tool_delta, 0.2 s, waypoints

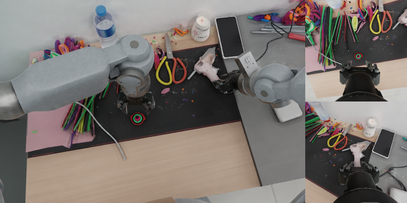R 218 968 387, -27 88 39, 83 1 57, 29. L -48 909 257, -1 99 -12, 100 0 -4, 62. Camera 989, 0 95 31, 100 0 0

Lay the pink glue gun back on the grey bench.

R504500491500501500471 L500500500500501501501
